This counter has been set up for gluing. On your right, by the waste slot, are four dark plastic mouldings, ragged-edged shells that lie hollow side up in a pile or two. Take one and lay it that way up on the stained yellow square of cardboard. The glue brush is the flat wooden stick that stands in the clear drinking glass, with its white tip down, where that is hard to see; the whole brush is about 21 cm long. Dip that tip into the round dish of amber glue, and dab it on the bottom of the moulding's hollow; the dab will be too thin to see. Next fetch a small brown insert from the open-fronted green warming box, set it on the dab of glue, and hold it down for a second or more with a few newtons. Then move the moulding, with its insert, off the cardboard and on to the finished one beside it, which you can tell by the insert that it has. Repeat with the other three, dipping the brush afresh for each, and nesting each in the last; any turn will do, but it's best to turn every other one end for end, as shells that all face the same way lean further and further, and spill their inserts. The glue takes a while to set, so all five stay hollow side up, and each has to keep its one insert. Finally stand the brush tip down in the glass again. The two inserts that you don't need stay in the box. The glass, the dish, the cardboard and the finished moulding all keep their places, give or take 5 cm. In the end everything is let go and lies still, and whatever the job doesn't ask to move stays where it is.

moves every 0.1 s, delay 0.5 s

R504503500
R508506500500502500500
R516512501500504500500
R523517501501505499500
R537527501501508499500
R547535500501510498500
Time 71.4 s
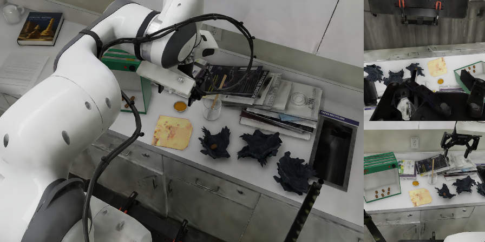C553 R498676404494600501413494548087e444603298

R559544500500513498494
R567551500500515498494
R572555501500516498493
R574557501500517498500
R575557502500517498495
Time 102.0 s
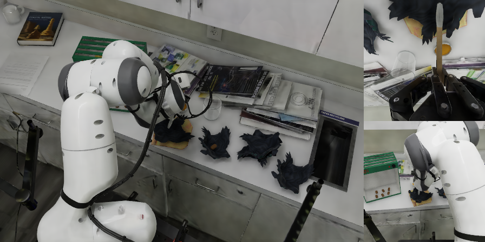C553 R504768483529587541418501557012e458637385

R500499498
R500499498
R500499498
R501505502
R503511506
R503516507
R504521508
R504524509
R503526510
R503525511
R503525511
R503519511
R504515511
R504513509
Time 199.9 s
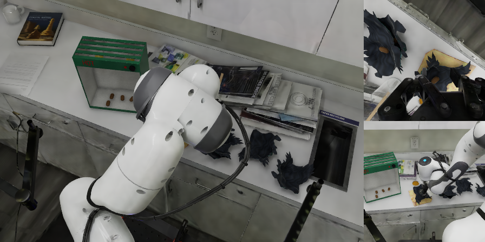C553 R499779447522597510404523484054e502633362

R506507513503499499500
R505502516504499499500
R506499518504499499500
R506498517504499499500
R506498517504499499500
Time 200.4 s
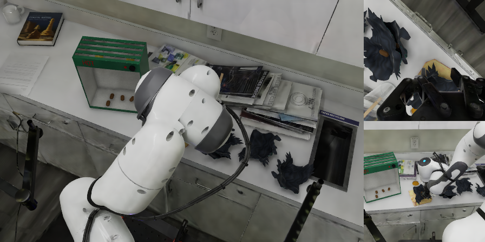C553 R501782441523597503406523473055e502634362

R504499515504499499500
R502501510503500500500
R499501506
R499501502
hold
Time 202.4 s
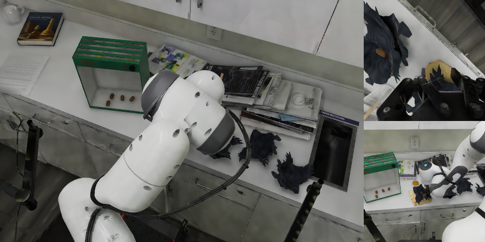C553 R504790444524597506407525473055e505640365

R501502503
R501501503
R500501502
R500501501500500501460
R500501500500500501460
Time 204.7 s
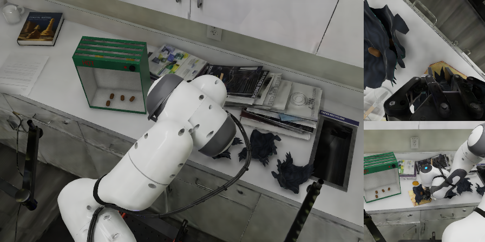C553 R504795446523597507407524473031e507644367

R572448477499476504490
R578456477499472505490
R577468479499471505490
R574477483500471506490
R567494489499473506490
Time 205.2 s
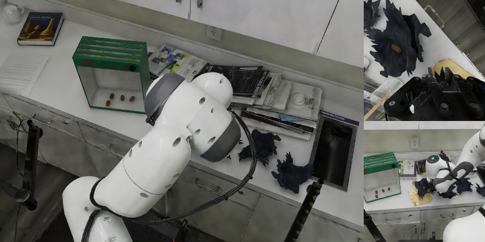C553 R513779445520598510409522464031e508635357

R560510494499475507490
R543526500499481507490
R529537505499487507490
R514535508499492506490
R507530508499496504490
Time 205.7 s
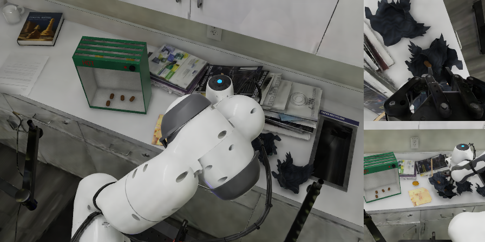C553 R544766435512598514426518436031e516633337

R505518507
R505507506
R506500504
R507497503
R506497501
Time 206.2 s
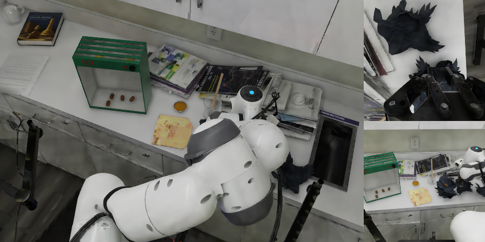C553 R558775432503599515439514422031e525645331

R503498499
hold
R499500498
R498500499
hold
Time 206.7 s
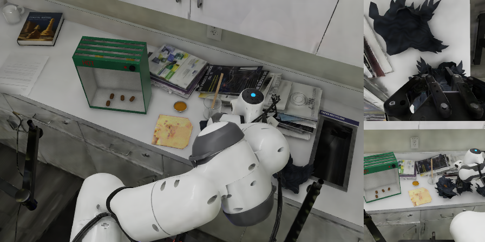C553 R558779434502599515440513421031e527649333

hold
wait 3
R499507500
R500514501
R500517501
R501519502
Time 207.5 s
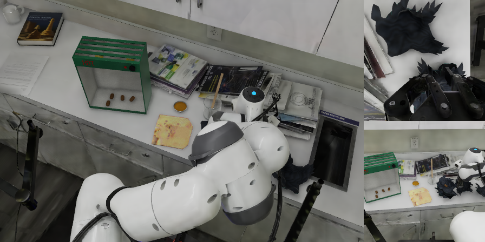C553 R559779434502599514440513421031e527649333

R502517503
R503516504
R504511504
R505507505502499498490
R506504505502499498490
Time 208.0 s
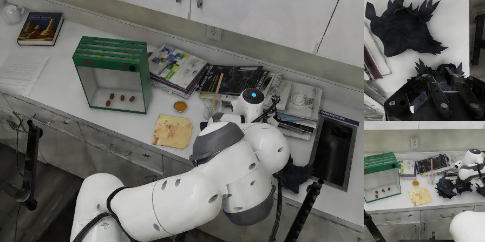C553 R558781433501599513439511421031e527650333

R506503505502499497490
R505503505502499497490
R504503505502500498490
R503503504502500498514
R502503503502501499513
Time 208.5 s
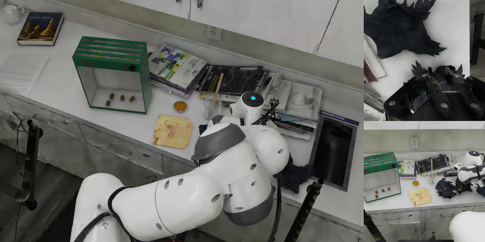C553 R557785433500599512439510421031e528653334

R502502502501501499513
R501501501500501500508
hold
hold
hold
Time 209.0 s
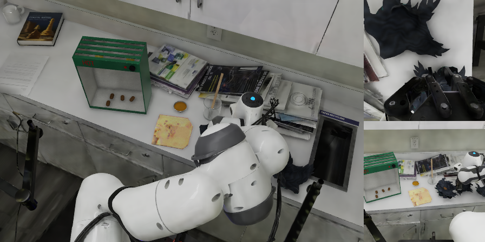C553 R559785434501599514441512420033e528653335

hold
hold
hold
hold
R499491497
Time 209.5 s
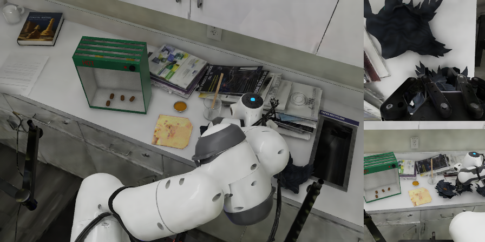C553 R559786434502599515441513421044e529654335

R499482496
R501470494
R502459491
R506454487496507498500
R508454483493514496500
R512454481489522493500
R516454480486528492500
R520459482485531490500
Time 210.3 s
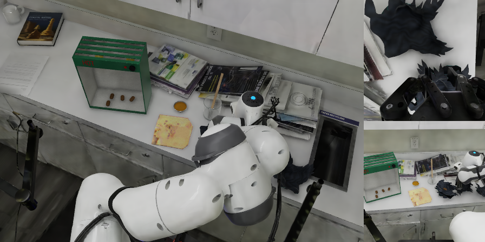C553 R560783436502599515440514421044e528653334

R525465483485532489500
R528480485484533490500
R529493485483533493500
R530511487483534495508
R530526490483534497508
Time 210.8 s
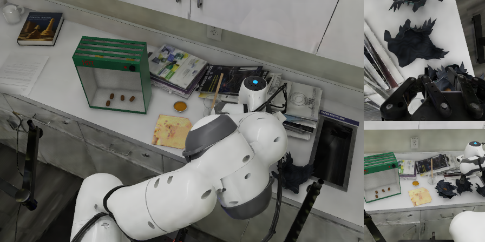C553 R566769433510599506424512436044e524644335

R526539492485533498510
R522548494486532500500
R517551492490522501500
R514550491495514502500
R509542490498507503500
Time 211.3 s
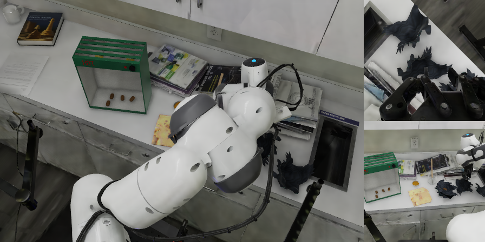C553 R577764427520596479406513469049e519642347

R506531489499504503500
R503518493499502503500
R501509497
R499504499
R498503499
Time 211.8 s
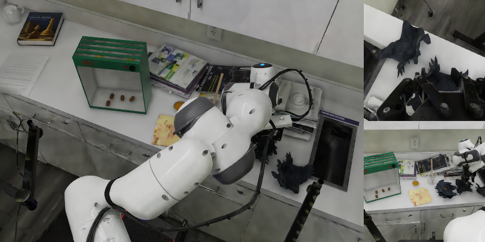C553 R585778423515591461401514496056e520660359

R497503498
R497503498
R497503498
R498501499
R498500500
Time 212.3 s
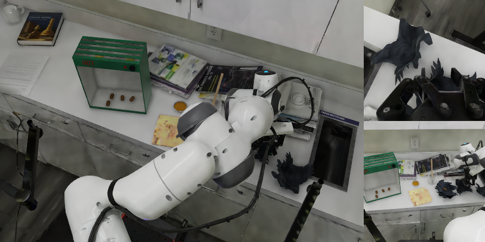C553 R586784421513591460401514499056e521665360

R498499500
R498499500
hold
hold
hold
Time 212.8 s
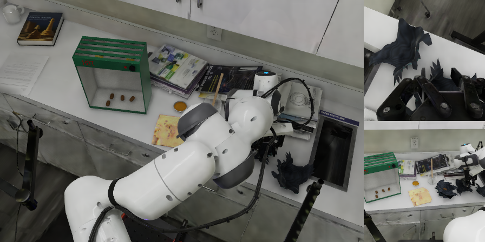C553 R586785421512590459401513499056e521666360

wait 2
R501506496
R502513493
R502520491
R504525489
R505525490
R508524492
R509521495502499498500
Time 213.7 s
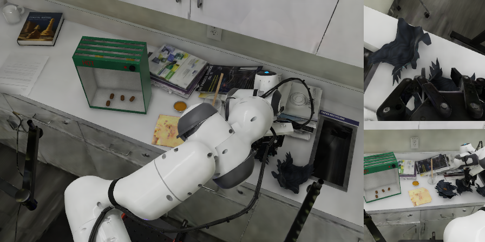C553 R586785421511591459401511499056e521666360

R510518496502499497500
R510513499502498497500
R510509500502498497500
R509506502501498497500
R509504502501498497500
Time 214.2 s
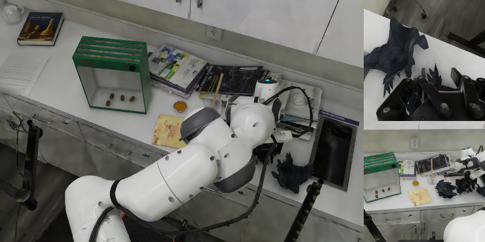C553 R585792417508590458400508500056e523669359

R509504502501498497460
R508504502501498497460
R507504502501498497460
R504503501501499498460
R502502501501500498466
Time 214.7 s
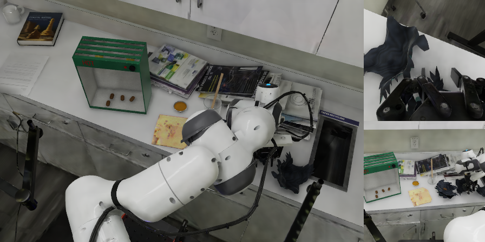C553 R585795415507591458400508500056e523671359

R500502501500500499469
R500502501500500499470
R499502501500500499470
hold
hold
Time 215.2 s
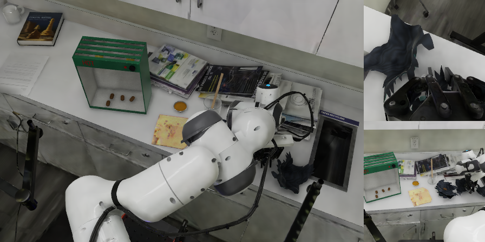C553 R587795416510591459401510499030e523671359

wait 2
R499494501
R499486501
R499476501
R498466500
R497463498
R495463496
R492470493
R490478491498502503490
R489483489498502503490
R489486489498502503490
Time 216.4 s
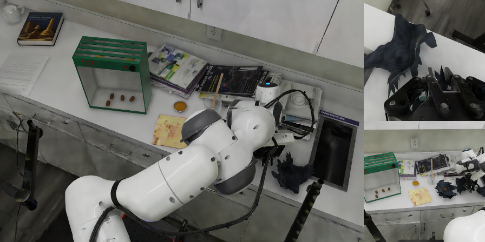C553 R589793417512591460401512498030e523670359

R489486489498502503490
R490485490498502503490
R491485491498502503490
R493488494499502502490
R495493497
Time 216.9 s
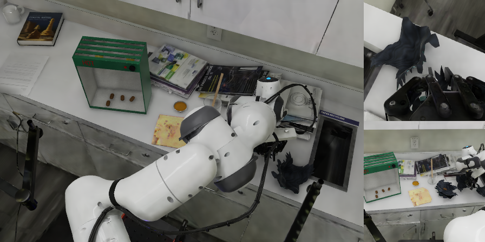C553 R590788418514591461401514497030e523667359

R497499499
R499502500
R500504501
R502503501
R502502502
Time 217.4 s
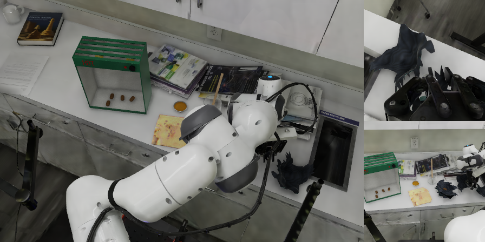C553 R588785416511591460401511499030e523664357

R503502502
R503502502
R503502502
R503502502
R503502502
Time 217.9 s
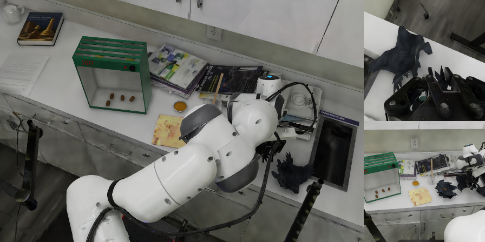C553 R586784416510591459401511499030e523662356

R502493504
R501485507502500500490
R497476517509500502490
R493468527515500505490
R483463526513497504490
R473462521508494503490
R454462513501490500490
R438462510496487499490
R425459506492486497490
R419454501489485495490
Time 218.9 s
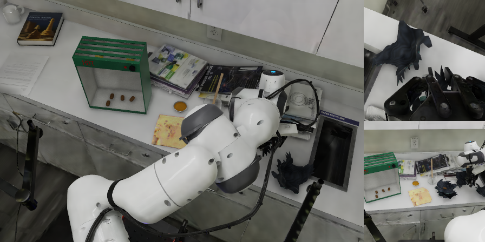C553 R587779422508594467400509502030e523660355

R415456499486485493490
R415459498485484491490
R417475500488486492490
R420490503491489493490
R427512506495492494490
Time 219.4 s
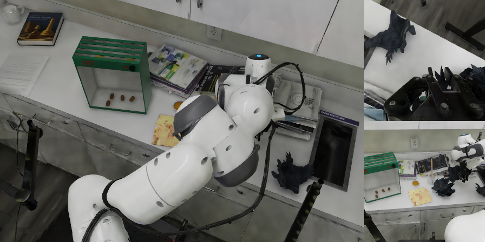C553 R570767431509595470401507492030e519649354

R433529509498495496490
R439542512500497497490
R440554516502498499490
R443562514
R448564513
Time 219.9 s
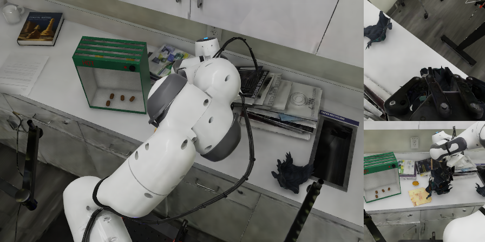C553 R535759436518589459403509475030e507639361

R467560512
R483555510
R498548507
R507543503
R507535506
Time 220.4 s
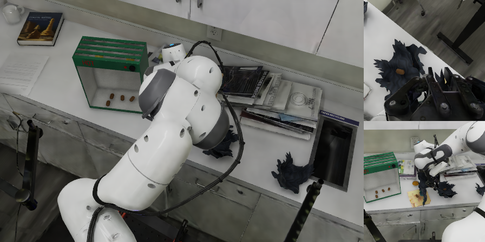C553 R511771442521589459404510473029e503644370

R505526509503498499490
R503515511503498499490
R502508510503498498490
R501506510503498498490
R501506509503498498490
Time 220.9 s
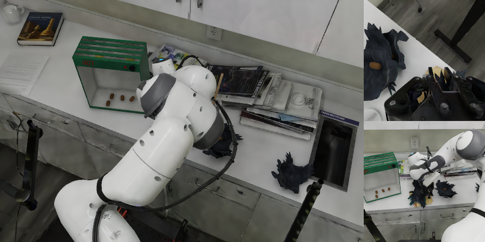C553 R503789443521589458404510473029e502655377

R501506509503498499519
R501506509503498499519
R501506508502498499519
R500505505501499499513
R499502502
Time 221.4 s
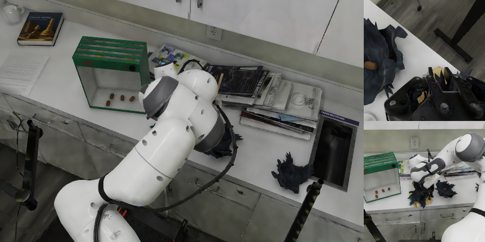C553 R504792443520589459404509473029e503658378

hold
hold
R501498499
R501498499
R500499498
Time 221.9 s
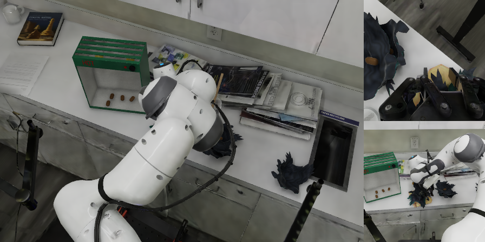C553 R504794445522589461405511472048e502659379

R500499498
R500499498
R500499498
R500499498
R500499498
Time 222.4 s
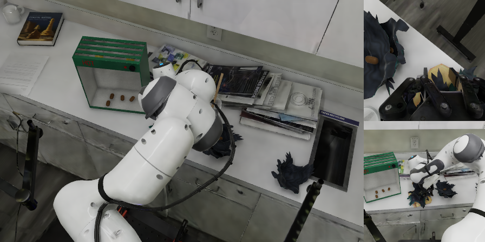C553 R504794445522589461405512472048e502659379

R500499498
R500499498
R500499498
R500499498
R500499498
R499499498
R499499498
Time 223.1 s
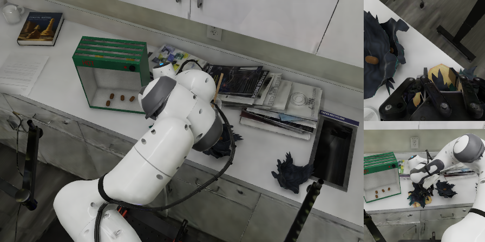C553 R504794445522589461405512472048e502659379

R499499498
R499499499
hold
hold
hold
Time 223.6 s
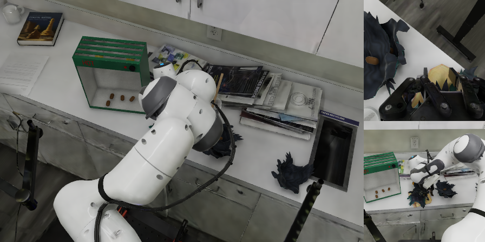C553 R505794445522589461405512472048e502659379

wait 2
R498491502
R496483506
R497471513501500500500
R499461519501501500500
R510459528508506500500
R521461535514511501500
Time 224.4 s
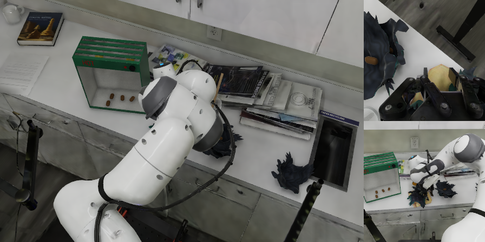C553 R504794445522589461405511472048e502659379

R534465543521516501500
R541468549527520502500
R545470553530522503494
R545469555530523503494
R544468557530523503493
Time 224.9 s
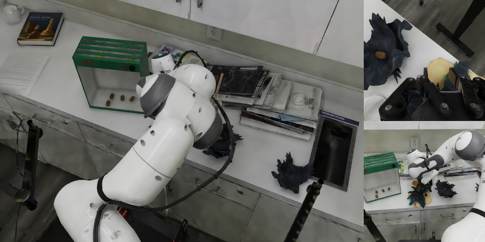C553 R504784451521591465404512475048e502655377

R542468559530523502500
R542468559530522502495
R542468559530522502500
R541475554528521501500
R539484550526520501500
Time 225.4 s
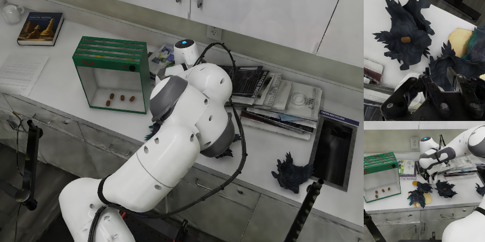C553 R520772469514599493401514502041e508650369

R531503543518514500500
R525519538512509500500
R517527532506505500500
R512528528504503499500
R509521523503502499500
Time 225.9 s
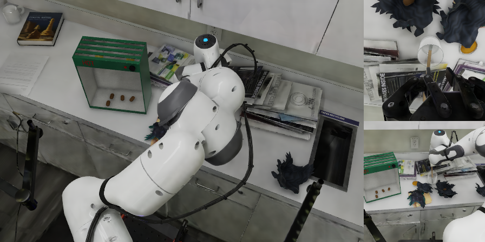C553 R535759488514596526406505532036e512650365

R508513517503501498500
R509507513503501498500
R509505510502501498500
R508504509502501498500
R507505508
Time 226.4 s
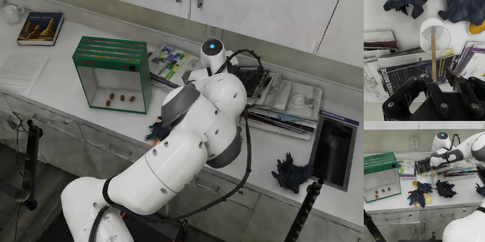C553 R541763496515593535409499541036e513657368

R505506507
R503505505
R502503504
R501500502
hold
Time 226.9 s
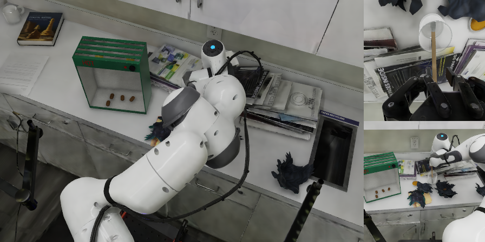C553 R542764498515592536409499542036e513660369

R500498499
R500499498
R500499498
R499499498
R499499498
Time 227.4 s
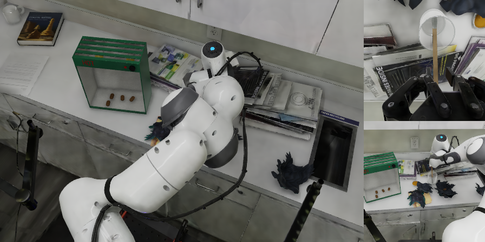C553 R543766500517591537409500542036e512663371

R499500498
R499500498
R499499498
R501507501
R502515503
R503522506
R504527510
R504526513
R505524515
R505516513
R505510511
R504506508
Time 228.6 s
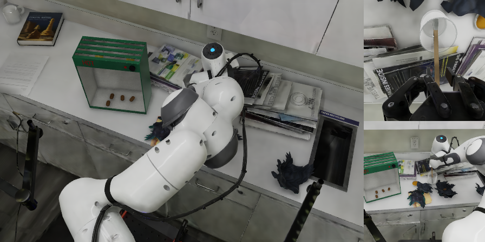C553 R544769500517592536410500543036e512664371

R504504506
R503503505500497499500
R503504504500497499500
R502504503500498499464
R501503502500498500464
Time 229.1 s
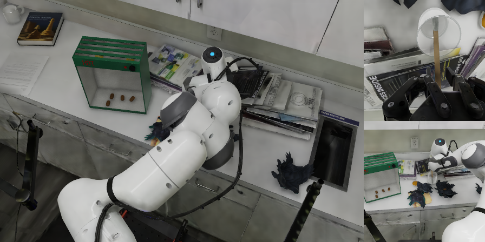C553 R544775502517592536410499544036e511670374

R500502501500499500466
R500500501500499500476
R499499500500500500485
R499499500500500501488
R499499500500500501488
